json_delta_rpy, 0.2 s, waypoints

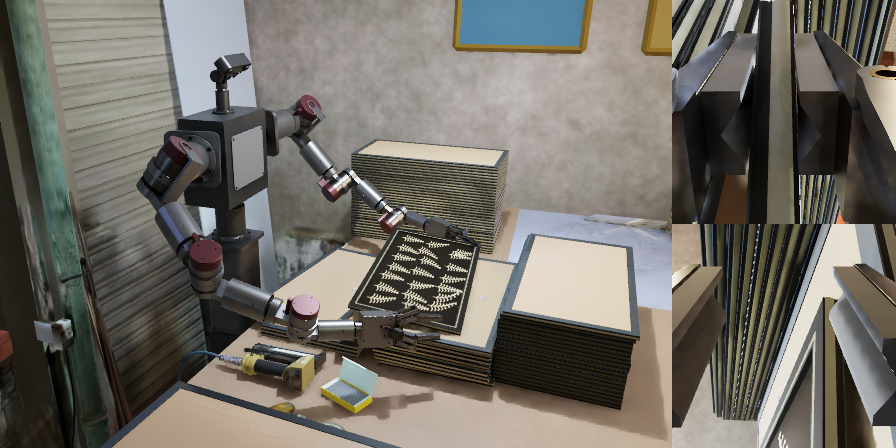R 719 -339 168, 84 54 -9, -1 -16 -99, 38. L 735 300 142, 87 -48 -10, 11 -2 99, 12. Camera 935 -1678 932, -32 88 -34, 94 34 0

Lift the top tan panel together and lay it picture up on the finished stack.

{"right": {"position": {"x": -4.5, "y": -0.8, "z": 1.1}, "rotation": {"roll": -1.2, "pitch": -0.6, "yaw": 0.0}}, "left": {"position": {"x": 0.1, "y": 3.1, "z": -3.0}, "rotation": {"roll": -0.1, "pitch": 0.0, "yaw": -0.2}, "grip": 0.00}}
